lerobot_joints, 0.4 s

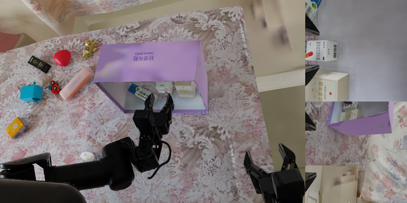R joints 21 -87 59 -129 -42 -31 -45, 252 -270 170, 85 23 -47, 26 -96 0, 69. L joints -23 23 -84 -81 45 -20 62, 428 30 66, 95 -3 -31, -3 -100 0, 50. Camera 155 -198 890, 29 28 -91, 8 -96 -27
{"right_j1.pos": 21.2, "right_j2.pos": -87.5, "right_j3.pos": 58.6, "right_j4.pos": -128.6, "right_j5.pos": -42.4, "right_j6.pos": -31.1, "right_j7.pos": -44.6, "right_grip.pos": 65, "left_j1.pos": -22.6, "left_j2.pos": 23.2, "left_j3.pos": -84.2, "left_j4.pos": -80.5, "left_j5.pos": 44.7, "left_j6.pos": -20.3, "left_j7.pos": 61.6, "left_grip.pos": 47}

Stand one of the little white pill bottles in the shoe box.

{"right_j1.pos": 21.2, "right_j2.pos": -87.5, "right_j3.pos": 58.6, "right_j4.pos": -128.6, "right_j5.pos": -42.4, "right_j6.pos": -31.1, "right_j7.pos": -44.6, "right_grip.pos": 65, "left_j1.pos": -19.8, "left_j2.pos": 25.0, "left_j3.pos": -83.2, "left_j4.pos": -84.6, "left_j5.pos": 42.0, "left_j6.pos": -18.8, "left_j7.pos": 63.3, "left_grip.pos": 47}
